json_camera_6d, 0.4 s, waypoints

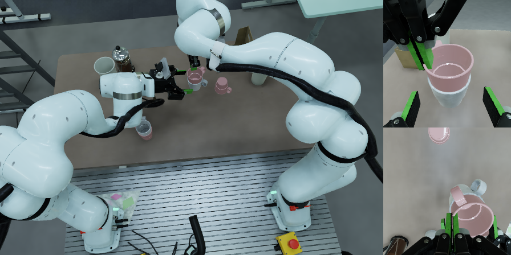R 6 -238 1078, 4 47 88, 24 85 -47, 4. L -11 -185 1108, 90 -12 41, 29 88 -38, 89. Camera 1131, -2 -40 -92
{"right": {"position": [0.006, -0.238, 1.078], "rotation": [0.971, -0.227, 0.077, 0.236, 0.853, -0.466], "gripper": 0.004}, "left": {"position": [-0.011, -0.185, 1.108], "rotation": [0.315, -0.462, -0.829, 0.291, 0.879, -0.379], "gripper": 0.089}}

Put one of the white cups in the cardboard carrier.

{"right": {"position": [0.006, -0.238, 1.078], "rotation": [0.971, -0.227, 0.078, 0.237, 0.852, -0.466], "gripper": 0.000}, "left": {"position": [0.010, -0.189, 1.116], "rotation": [0.319, -0.460, -0.829, 0.293, 0.880, -0.375], "gripper": 0.089}}
